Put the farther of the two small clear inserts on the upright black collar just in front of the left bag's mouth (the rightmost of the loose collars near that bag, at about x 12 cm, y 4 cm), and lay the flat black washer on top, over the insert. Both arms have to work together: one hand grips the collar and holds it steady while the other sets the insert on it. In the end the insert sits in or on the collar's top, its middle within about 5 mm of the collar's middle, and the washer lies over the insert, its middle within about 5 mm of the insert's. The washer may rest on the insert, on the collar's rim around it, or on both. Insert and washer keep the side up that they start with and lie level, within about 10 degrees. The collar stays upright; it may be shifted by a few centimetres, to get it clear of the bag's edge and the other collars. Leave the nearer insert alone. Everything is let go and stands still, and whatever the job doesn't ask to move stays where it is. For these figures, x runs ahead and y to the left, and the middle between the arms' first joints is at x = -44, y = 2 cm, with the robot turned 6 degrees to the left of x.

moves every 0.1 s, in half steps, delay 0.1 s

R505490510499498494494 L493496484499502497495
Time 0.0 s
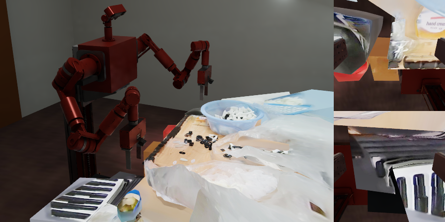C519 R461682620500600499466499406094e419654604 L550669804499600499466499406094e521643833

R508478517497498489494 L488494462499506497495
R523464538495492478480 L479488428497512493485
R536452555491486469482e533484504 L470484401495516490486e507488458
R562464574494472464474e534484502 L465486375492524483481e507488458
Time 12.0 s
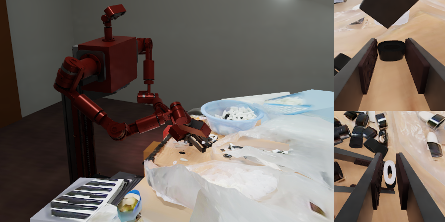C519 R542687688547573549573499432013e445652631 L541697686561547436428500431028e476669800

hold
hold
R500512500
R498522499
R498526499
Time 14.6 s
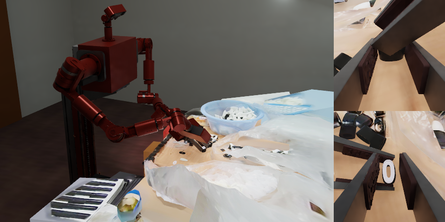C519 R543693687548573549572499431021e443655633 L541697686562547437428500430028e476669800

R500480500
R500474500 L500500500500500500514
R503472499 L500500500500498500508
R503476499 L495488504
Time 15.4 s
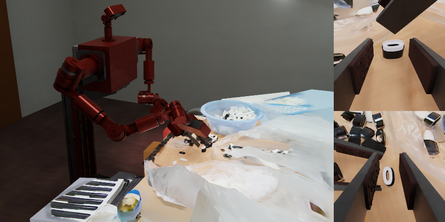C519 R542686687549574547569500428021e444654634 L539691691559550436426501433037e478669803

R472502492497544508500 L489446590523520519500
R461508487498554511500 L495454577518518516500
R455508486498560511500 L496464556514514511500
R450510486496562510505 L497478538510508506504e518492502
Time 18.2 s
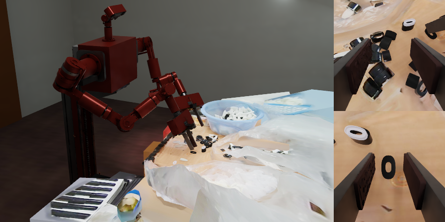C519 R529695681545586477454500411030e447654659 L536678712539569439416500446040e492666811

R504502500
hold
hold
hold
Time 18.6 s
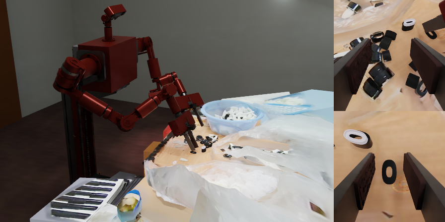C519 R530695681545586477454500411030e448653659 L536678712539569439416500446040e492666811

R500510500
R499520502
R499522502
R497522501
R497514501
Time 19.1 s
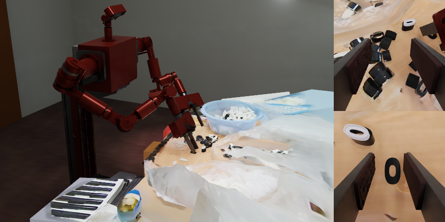C519 R530698682545586477454501411030e447654659 L536678712539569439416500446040e492666811

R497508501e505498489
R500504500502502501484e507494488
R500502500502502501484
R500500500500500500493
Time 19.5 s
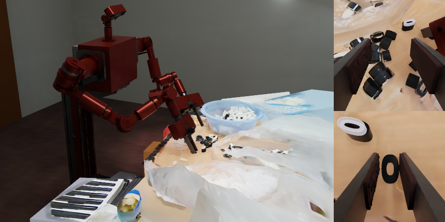C519 R530700682545586477454501411019e447654658 L536678712539569439416500446040e492666811

hold
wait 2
R500486500500496500506
R500470500500494500500
R505462503500476500500
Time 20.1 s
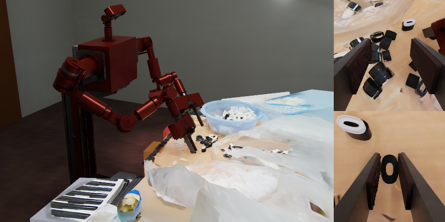C519 R529699682545587478455500411018e447654657 L536678712539569439416500446040e492666811

R511456505500458500500
R513468501500446500500
R516478501501436498500
R517484499500436500500
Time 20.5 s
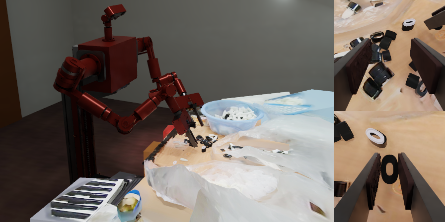C519 R531691684549587494488500401018e449653648 L536678712539569439416500446040e492666811

R516486501500436500500
R515488502502436501500
R515490498502440501500
R516490501503446499500e509484485
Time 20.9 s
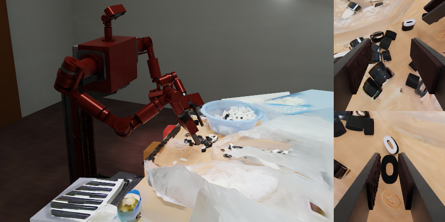C519 R534689684546587518537500407018e449650637 L536678712539569439416500446040e492666811

R513492501500450500500e511486497
R511496502500460500500
R508494503502466501500
R504498500502476501500
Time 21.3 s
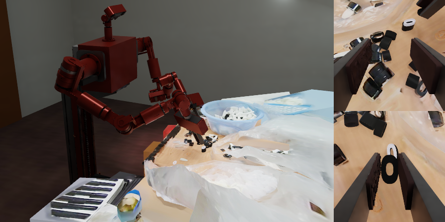C519 R537688684537587533567500426018e452646635 L536678712539569439416500446040e492666811

R504500500500484500500
R503504499500492500500e501504517
R502508501e496512521
R501506503
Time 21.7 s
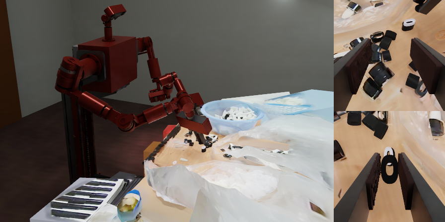C519 R539687684534587537574500432018e454644636 L536678712539569439416500446040e492666811

hold
hold
hold
R507504507
R515508514
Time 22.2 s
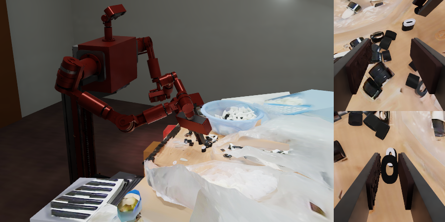C519 R539688685533587537574500433018e453645637 L536678712539569439416500446040e492666811

R517510515
R517514515
R511516509
R504516505e499506521
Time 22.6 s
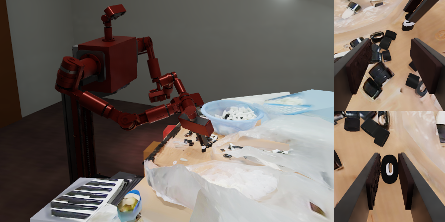C519 R541691687533587537574501433018e455644640 L536678712539569439416500446040e492666811

R500512500e497508520
R499508502
hold
hold
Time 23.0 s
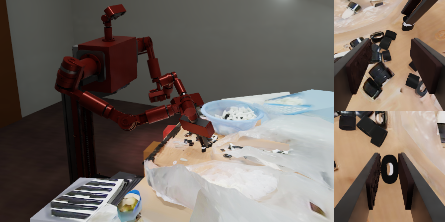C519 R542692687533587537574500433018e454645642 L536678712539569439416500446040e492666811

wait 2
R499502502
R501502503
R501502503499500502514
R499502502499500502508
hold
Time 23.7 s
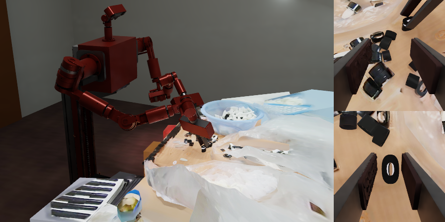C519 R542693688533587537574501433027e454645643 L536678712539569439416500446040e492666811

hold
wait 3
R500498500
R500496500
R501486498
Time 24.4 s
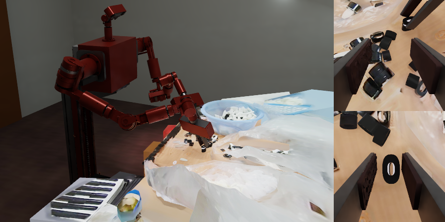C519 R542694688532587537574501433026e454645643 L536678712539569439416500446040e492666811

R501476498
R487470480510500492506
R473466464518500483506e447554467
R468480461517500484507e441556473
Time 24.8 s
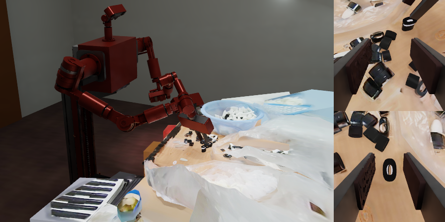C519 R541687686537584541574500433031e452647640 L536678712539569439416500446040e492666811

R471490468515500488505
R480492476511500490500
R486496482507502493500
R490498489505500496500
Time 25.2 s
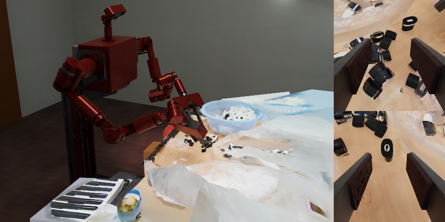C519 R535685679543576548574500433036e442655635 L536678712539569439416500446040e492666811

R494498494504500498500
R498498496
hold
hold
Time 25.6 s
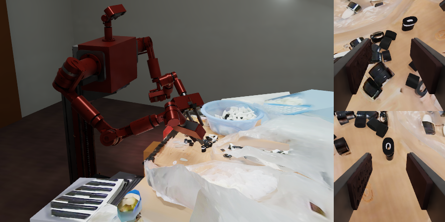C519 R534685678545575549574500433036e440657634 L536678712539569439416500446040e492666811

hold
hold
hold
hold
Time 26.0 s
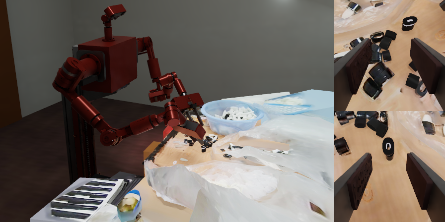C519 R534684678545575550574500433036e440657634 L536678712539569439416500446040e492666811

hold
hold
hold
hold
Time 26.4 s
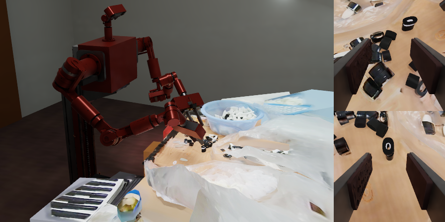C519 R534684678545575550574500433036e440657634 L536678712539569439416500446040e492666811

hold
hold
hold
hold
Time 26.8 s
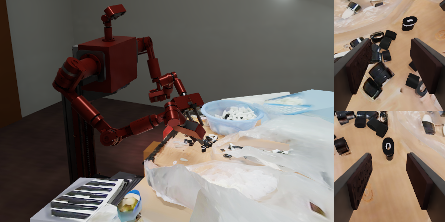C519 R534684678545575550574500433036e440657634 L536678712539569439416500446040e492666811

done
